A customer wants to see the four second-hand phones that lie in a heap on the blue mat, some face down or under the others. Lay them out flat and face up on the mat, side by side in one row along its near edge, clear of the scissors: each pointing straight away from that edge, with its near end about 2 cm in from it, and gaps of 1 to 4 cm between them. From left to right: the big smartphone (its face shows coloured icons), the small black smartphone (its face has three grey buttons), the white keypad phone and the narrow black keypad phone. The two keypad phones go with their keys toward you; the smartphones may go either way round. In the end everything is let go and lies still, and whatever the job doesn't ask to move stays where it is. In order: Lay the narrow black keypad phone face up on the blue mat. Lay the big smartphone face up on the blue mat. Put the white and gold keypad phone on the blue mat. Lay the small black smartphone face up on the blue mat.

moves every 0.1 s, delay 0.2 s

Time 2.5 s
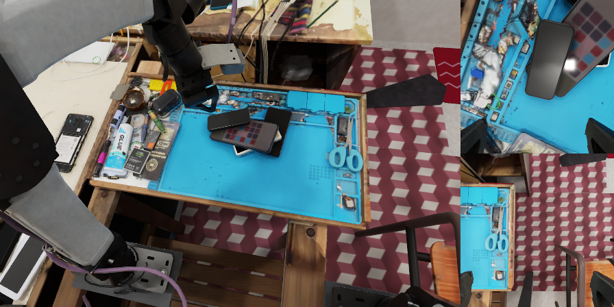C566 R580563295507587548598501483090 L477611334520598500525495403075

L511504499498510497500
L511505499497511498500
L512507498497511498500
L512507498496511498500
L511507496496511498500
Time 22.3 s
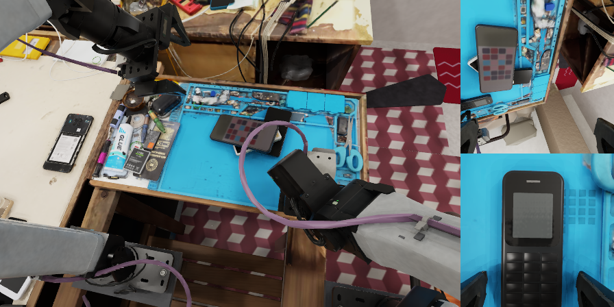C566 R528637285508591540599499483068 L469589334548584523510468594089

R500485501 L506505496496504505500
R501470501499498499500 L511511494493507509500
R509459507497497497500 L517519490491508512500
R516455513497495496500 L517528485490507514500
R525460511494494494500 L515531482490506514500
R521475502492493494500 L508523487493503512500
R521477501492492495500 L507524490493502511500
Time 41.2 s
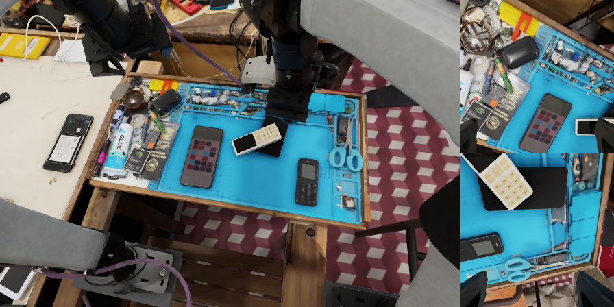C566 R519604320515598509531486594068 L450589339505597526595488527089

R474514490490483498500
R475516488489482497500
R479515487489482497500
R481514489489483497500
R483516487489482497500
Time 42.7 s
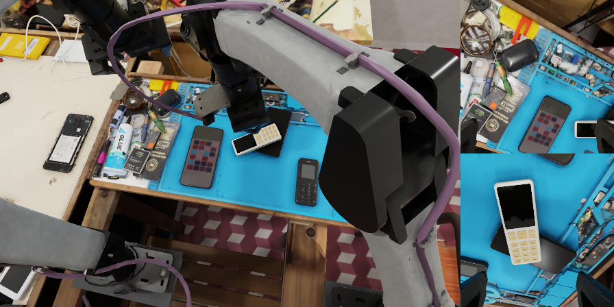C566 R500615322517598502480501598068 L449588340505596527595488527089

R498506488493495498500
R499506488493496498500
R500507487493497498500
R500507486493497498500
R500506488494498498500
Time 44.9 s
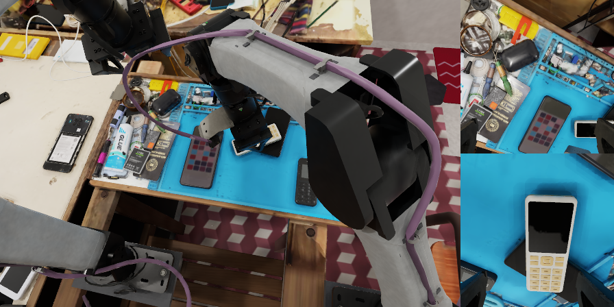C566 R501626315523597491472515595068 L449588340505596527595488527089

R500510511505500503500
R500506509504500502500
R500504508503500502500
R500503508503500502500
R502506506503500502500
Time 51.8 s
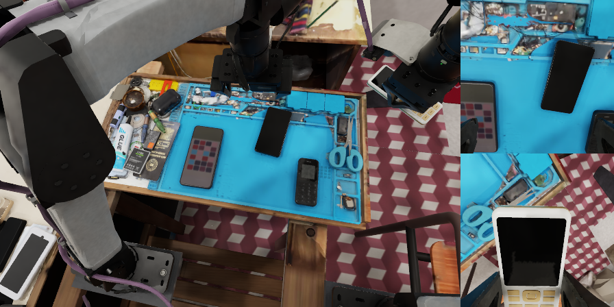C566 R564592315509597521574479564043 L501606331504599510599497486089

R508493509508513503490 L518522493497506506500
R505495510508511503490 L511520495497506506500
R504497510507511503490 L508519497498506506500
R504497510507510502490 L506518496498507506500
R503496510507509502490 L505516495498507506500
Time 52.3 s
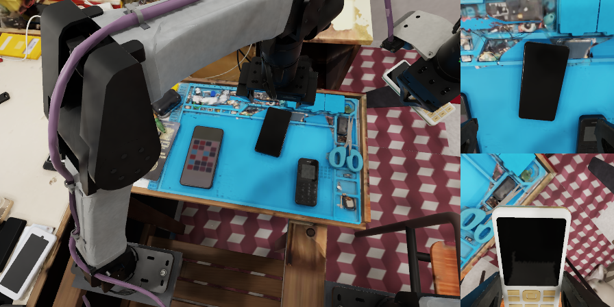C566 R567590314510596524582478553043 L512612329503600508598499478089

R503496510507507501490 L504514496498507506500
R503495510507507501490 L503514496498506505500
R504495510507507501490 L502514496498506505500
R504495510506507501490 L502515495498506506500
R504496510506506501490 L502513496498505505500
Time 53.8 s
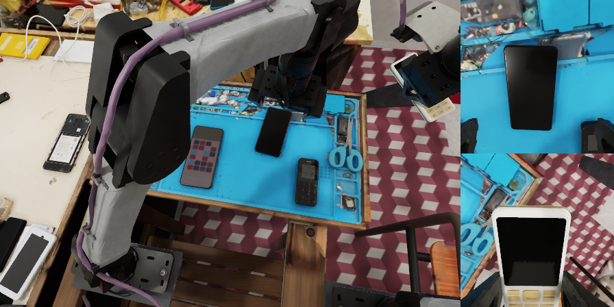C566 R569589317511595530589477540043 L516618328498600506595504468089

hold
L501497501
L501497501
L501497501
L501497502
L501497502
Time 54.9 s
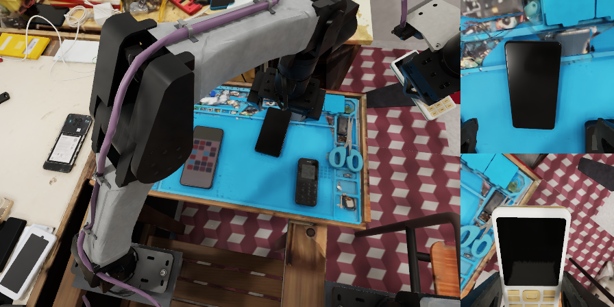C566 R569589317511594531589477540043 L516619327496600505595505468089

L495521501500500496500
L495530501499500495500
L499525502500500494500
L505514508503500492500
L507510508503500492500
L505508505502501493500
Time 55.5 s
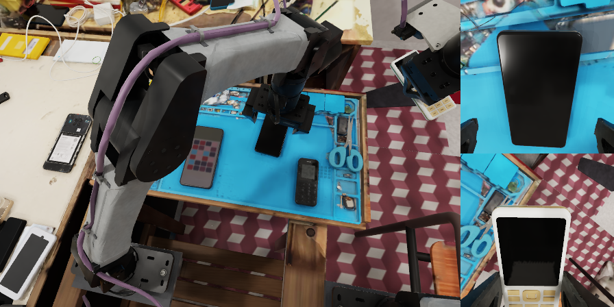C566 R569589317511594531589477540043 L513630326495600501594505467089

L503504505501500494500
L502503504501500496500
L502503504501500496500
L501506502
L500508501
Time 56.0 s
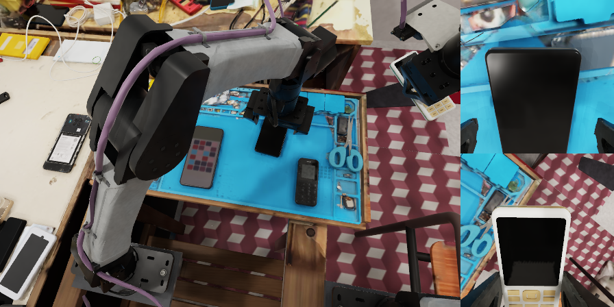C566 R569589317511595531589477540043 L514634327499600503594502467089

L500509500
L500508500
L499507500
L498506499
L498505499
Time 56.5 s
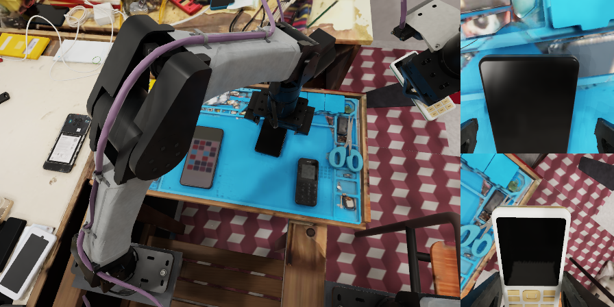C566 R569589317511595531589477540043 L515635328501600504594501467089

L498505499
L498505499
L498504499
L498503499
hold
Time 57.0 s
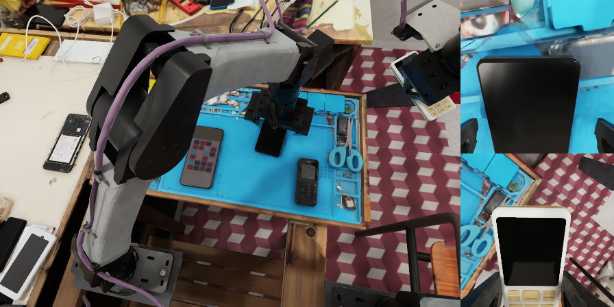C566 R569589317511595531589477540043 L515636328501600504594500467089

hold
hold
hold
hold
L500499500500500500460
L500499500500500500460
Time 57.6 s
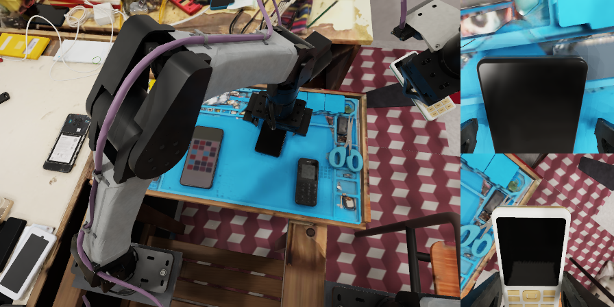C566 R569589317511595531589477540043 L514637328501600503594500467089

L500499500500500500476
L501499500500500500487
L501499500500500500487
L501499500500500500487
L501487500500498499490
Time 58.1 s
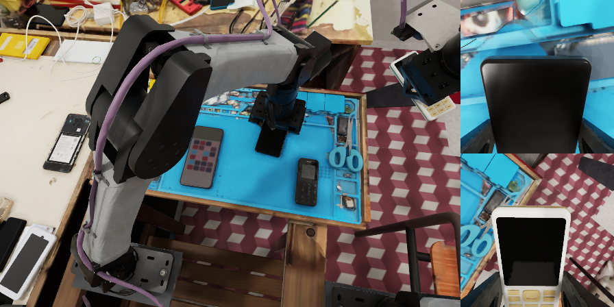C566 R569589317511595531589477540043 L514637328501600503594500467062

L501475500500497498490
R490505497498506505490 L498466501500491492490
R480509493496511510490 L497458503501486485490
R469516489495514512490 L493455504502484482490
R461520486494514511490 L492457505503484482490
R456524483493513511490 L495462505503485483490
R468520484494511508490 L501473504502489487490
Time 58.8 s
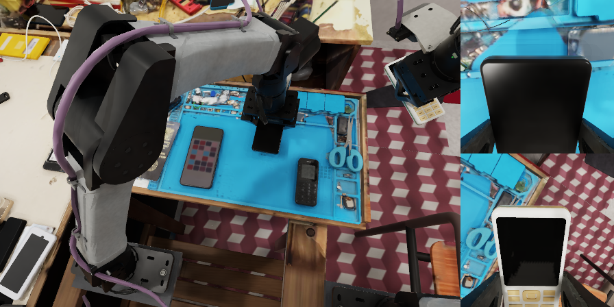C566 R564591316508596528593483533043 L510629327510600502597491477062

R470520484495512507490 L498473503502490486490
R469521484495512506490 L495471504503489485490
R463524482495512505490 L489466503503488484490
R470517486497510504490 L494467506504490486490
R471517488498510504490 L495466508504490485490
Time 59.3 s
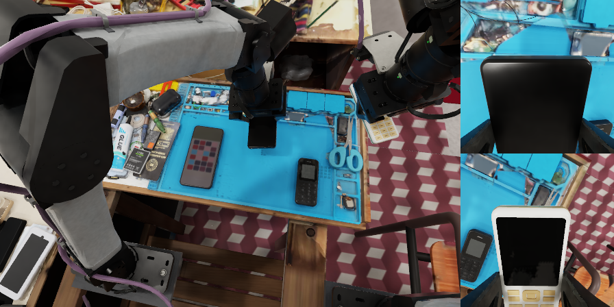C566 R550598311502598520597493523043 L505622326522597503597478491062

R471519488497511504490 L493467506504490484490
R466524486496512504490 L487466504503489483490
R472520488497509503490 L490469504503491486490
R472524488496510502490 L492466506504492485490
R472526487496511502490 L491466505504492484490
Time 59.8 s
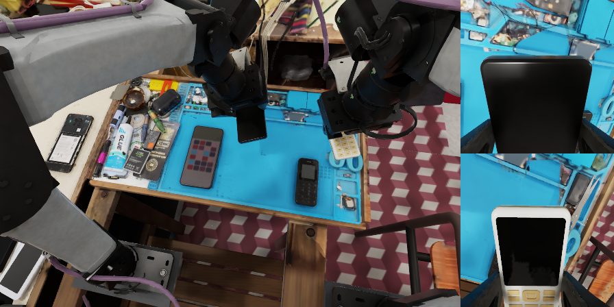C566 R537605306499599516599498515043 L497613327534594508594465504062

R467530485495512502490 L485465504504491483490
R474525487495510501490 L490469504504492485490
R475526488495511501490 L492467505505493484490
R475528488495512501490 L492468505505493483490
R471533485494513501490 L487467504505492482490
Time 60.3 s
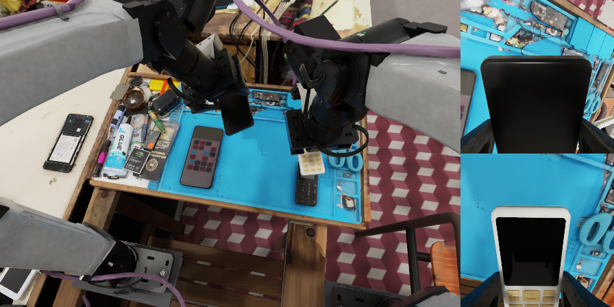C566 R525613302499599511600501507043 L490604328545588515587453514062

R477528486495511501490 L490470505506493485490
R481530487495512500490 L494469505507494484490
R485530489495513500490 L496471505507495484490
R485532489494513499490 L494473505506494483490
R487530488493512499490 L495473506507495485490
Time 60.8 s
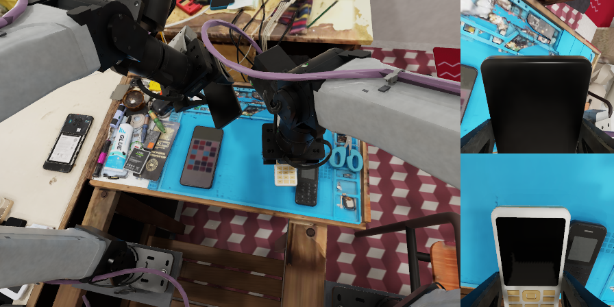C566 R515622300498600506600502496043 L483597328555581522578441522062

R492522490495509499490 L501476506507497487490
R496518492497507499490 L503477505508497486490
R499516494498505499490 L503479505508497486490
R501517493498503499490 L501479506508496485490
R503519491497502498490 L503477507509497486490
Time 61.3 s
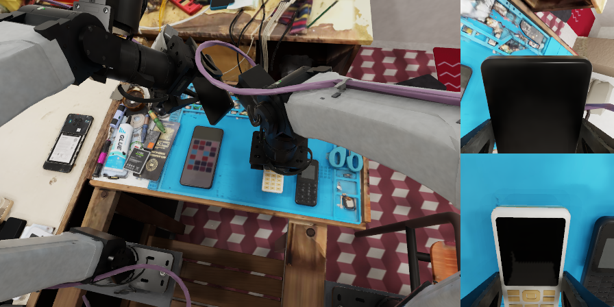C566 R510630299498600502599502485043 L479594328562573528568432527062

R503518491497502498490 L504477508509497486490
R503514491497502498490 L505478507509498489490
R503513491497501498490 L505479507508499491490
R503514491498501498490 L506480507507500493490
R504514491497500498490 L506482507507501494490
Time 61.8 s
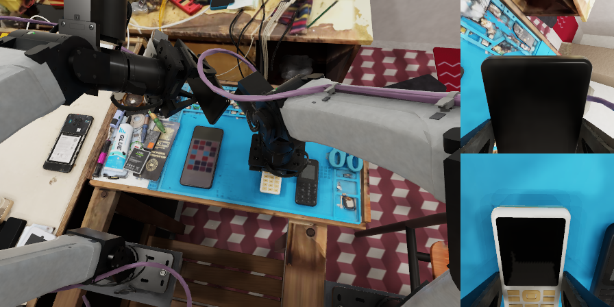C566 R510634299498600502598502482043 L477593328567566533559425530062

R504513490497500498490 L505483506507501495490
R504510490497500498490 L505483506507501495490
R504508490498500498490 L504485505506501496490
R504507490497500498490 L503489503504501497490
R504507490497500498490 L501494502
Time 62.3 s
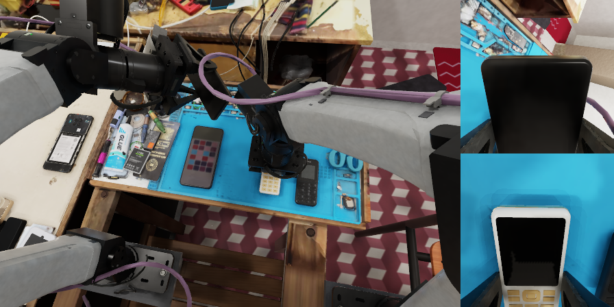C566 R510636299498600502598502482043 L478590329570562535556422527062

R503505492498500498490 L501498501
R502504494
R502502496
R501501499
hold
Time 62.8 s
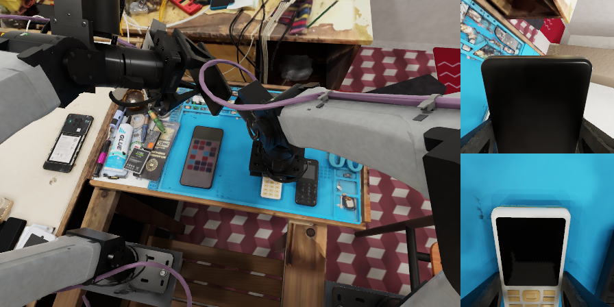C566 R510637297499600500598501482043 L479588330571560536555420525062

hold
hold
R501500500500500499527
R501500500500500499527
R501500500500500499519
hold
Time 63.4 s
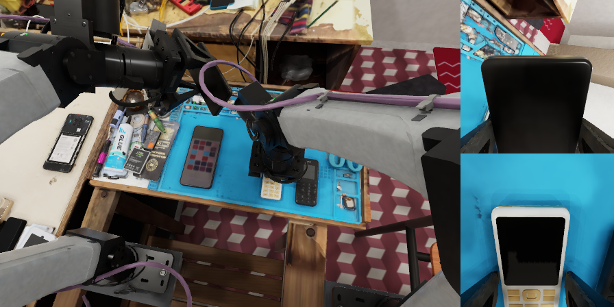C566 R510637297499600500598500482059 L479588330571560536555420525062

hold
hold
R500489500500502502500
R500479501501503504500
R499475502504507510500
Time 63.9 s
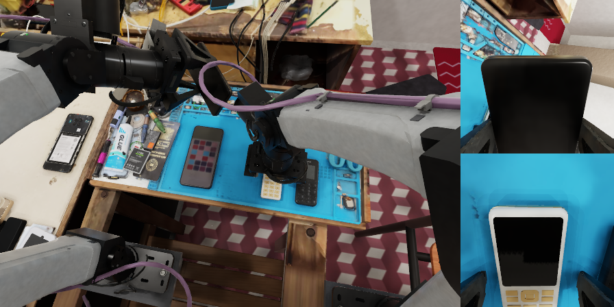C566 R511637296500600500598500482069 L479588330571560536555420525062

R497471504507511517500
R497470505509514522500
R497472506510516525500
R495473508511516526505
R494472509511515527505
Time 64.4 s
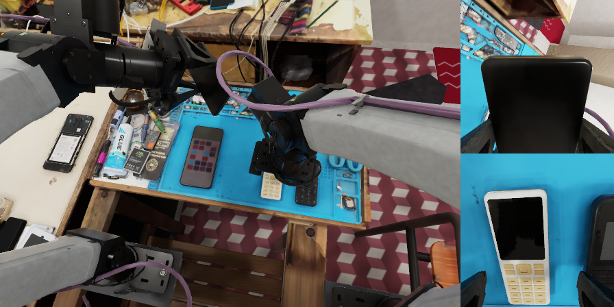C566 R512631295490599503596510472069 L479588330571560536554420525062

R493469512512514528500
R494467513513513529500
R495465513514511529500
R496463512514510530500
R496460513515509530506 L503500499502502493490
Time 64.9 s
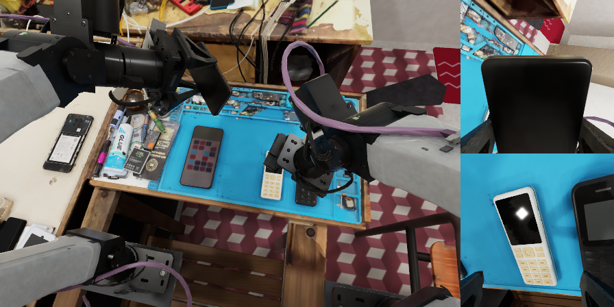C566 R515625294467593516582537456073 L479588330571560536555420525062

R496458513516508530506 L507499498505504485490
R497456513517507530505 L518500493506507479490
R498455512517505530500 L526499488506509475490
R499453512518503530500 L536492486508513473490
R500451512520502530500 L543486485509515472490
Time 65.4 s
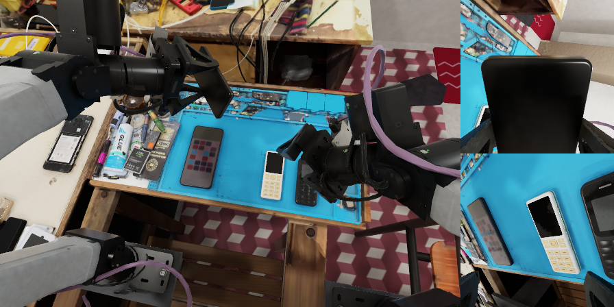C566 R518616295445577534559564450080 L480591329578552536546414523062

R500450511521500529505 L548484483509518473490
R499449510522498528505 L547487482508519475490
R497456509520496521500 L533489486507514481490
R496456508521495519500 L527488487507514483490
R497457507521494518500 L523487487507514484490
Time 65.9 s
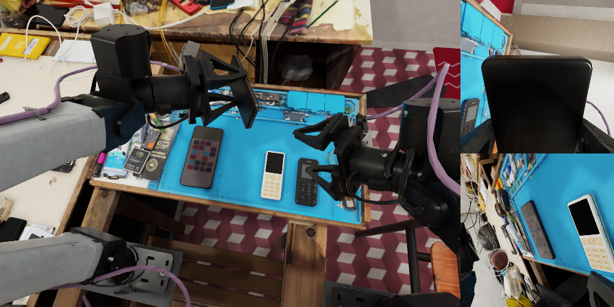C566 R521606298429551548531584456085 L496592324594526524523404514062

R499459506521495517500 L523491486506515486490
R499459505523494516500 L518495484505517487490
R497461505523493515500 L513495484505517488490
R497464504522493513500 L509495486505516490490
R498466503521493510500 L507493487505513492490
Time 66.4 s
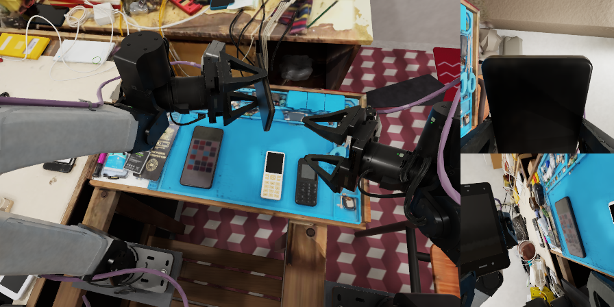C566 R522598300421530553514594467085 L504590322599509510509401508062

R496466503522492509500 L505491490505510494490
R495468503524492508500 L504491492505507495490
R493472502524491508500 L503496493503504497490
R494472500524492506500 L502500494501503498490
R495471498522493504500 L502501495
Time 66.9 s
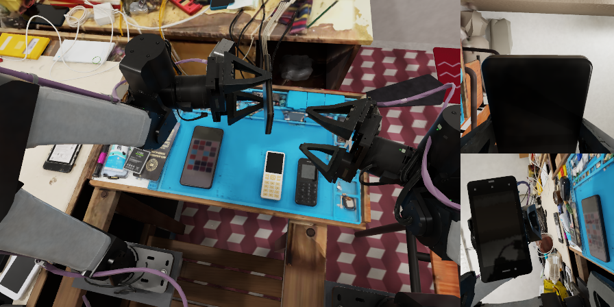C566 R521595302416513552502598479085 L506588320600501498501400504062

R497471496520495502500 L502503495
R498475494516496500500 L501503496
R499482494512497500500 L500503497
R499485494510497499500 L499503498
R499485494510497499500 L499504498
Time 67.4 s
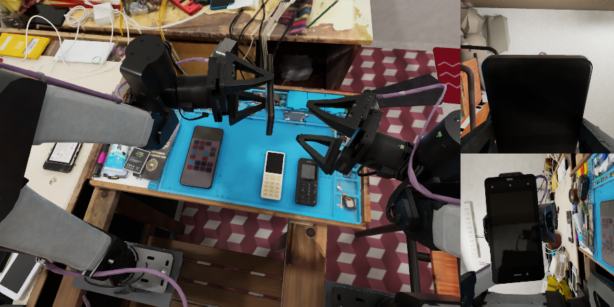C566 R520591304413503550498599489085 L507587319600500496500400502062

R499487495509498499500 L499504499
R499489496508499499500 L500503499
R500494498506500499500
R500498499503500500500
hold
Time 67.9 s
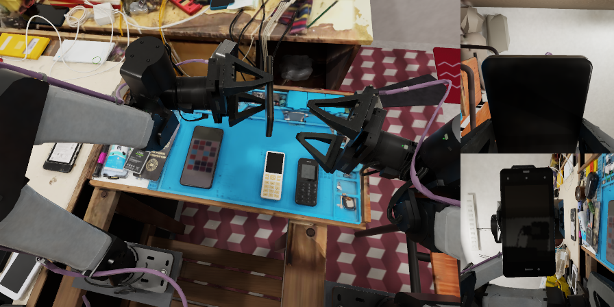C566 R519588302412500548498600496085 L507588319600500496500400503062

hold
R501502501
R501503502
R501503502
R501503501
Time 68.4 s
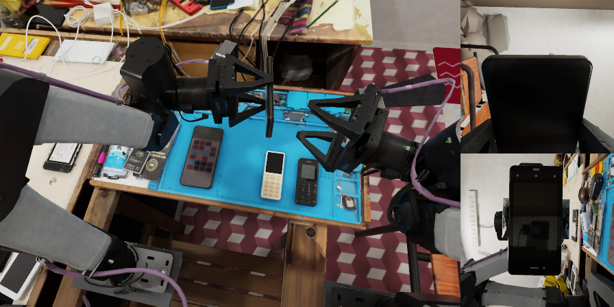C566 R519587302412499547499600500085 L507588318600500496500400503062

R501502501
hold
hold
hold
R492501505
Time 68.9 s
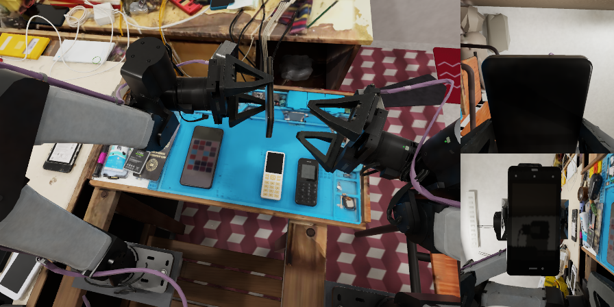C566 R519587302412499547498600499085 L507588318600500496500400503062

R483500510
R478499513
R478495515
R483493516502502500500
R487494515502502500500
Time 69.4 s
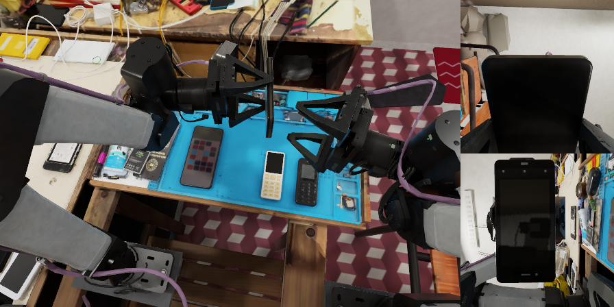C566 R515589303411500546499600497085 L507588318600500496500400503062

R489495513502502500500
R490495511
R490495510
R490494510
R490494510
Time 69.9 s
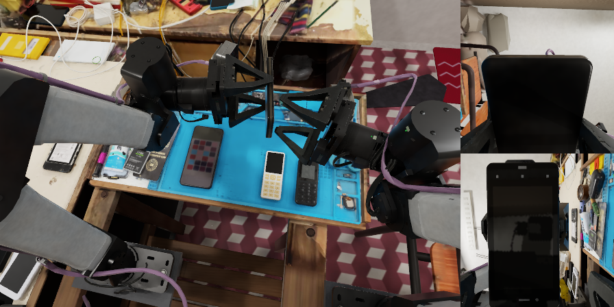C566 R510589307411501546499600496085 L507588318600500496500400503062

R491494508
R494494507
R496494506
R497494505
R497493504
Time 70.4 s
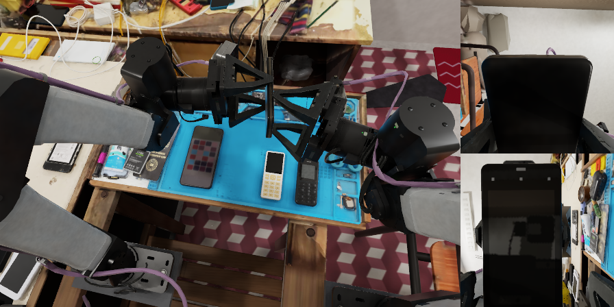C566 R508589308411501547499600496085 L507588318600500496500400503062

R497493504
R497494504
R498495503
R499498501
hold
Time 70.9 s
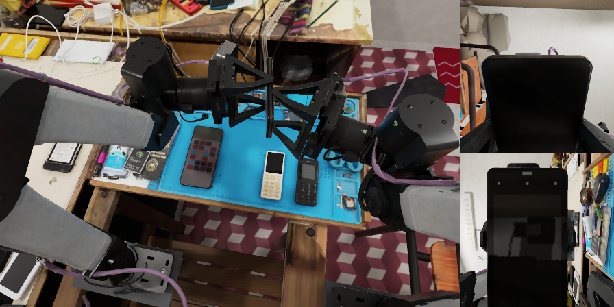C566 R507588309412500547499600498085 L507588318600500496500400503062

hold
R499499500501500500462
R500499500501500500462
R500499500501500500480
R500500500500500500487
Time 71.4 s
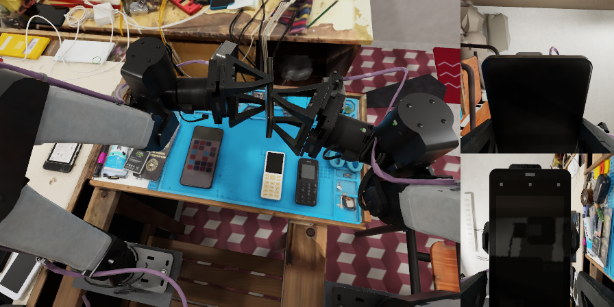C566 R507588309412500547499600498065 L507588318600500496500400503062

R500500500500500500487
R500500500500500500487
L500500500501500500526
L500500500501500500526
L500500500500500500519
hold
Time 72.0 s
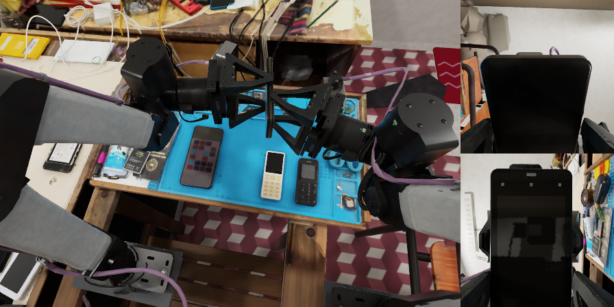C566 R507588309412500547499600498061 L507588318600500496500400503077

R500498500
R500498500
R504499497497503497490 L485500501500498500500
R508501494493505495490 L470500502
R507500494493505495490 L472499502500497500500
R504503494492505493490 L467497508501495500500
R501514495488505491490 L466497510501493500500
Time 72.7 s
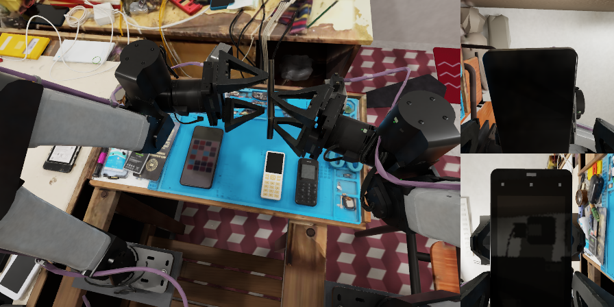C566 R508587309413503549501600494061 L503589319600500498500400503086

R499517494486506489490 L459498513500491500500
R500510496490505491490 L465499512499492500500
R498511496490505488490 L468499514499489500500
R496516495489506484490 L469498518499485500500
R495514494490505486490 L473498516499486500500
